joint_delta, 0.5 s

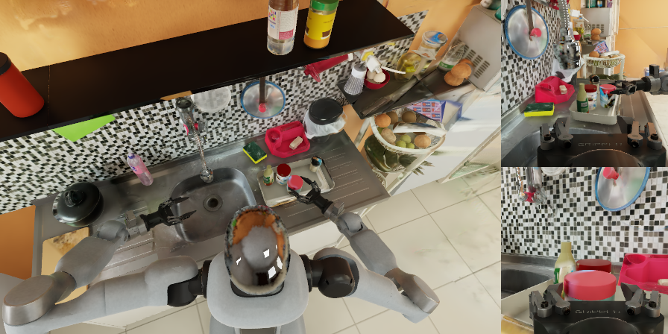R joints -88 32 22 107 48 16 -23, 465 -208 85, 75 66 -3, 66 -75 0, 80. L joints 31 28 46 -120 -81 -32 48, 320 242 209, 46 -86 -21, -88 -47 0, 66. Camera -177 11 1243, 54 -1 -84, -5 -100 -2

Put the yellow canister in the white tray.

R406411694587630425482501 L500500500500500500500501
